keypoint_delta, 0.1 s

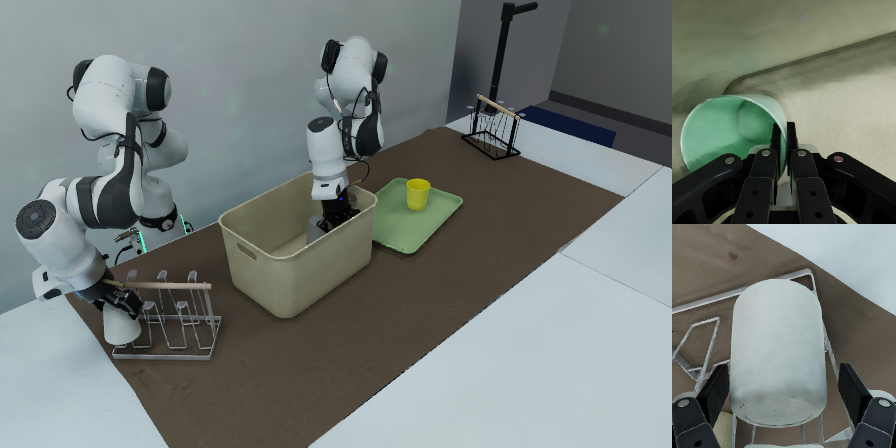R -477 800 819, 7 95 32, -95 -3 30, 81. L 18 857 1152, 17 98 -12, -85 8 -52, 7. Camera 935, 0 57 82, 100 0 0

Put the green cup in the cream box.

R500501499505500498496499501 L497503498512498502500498494
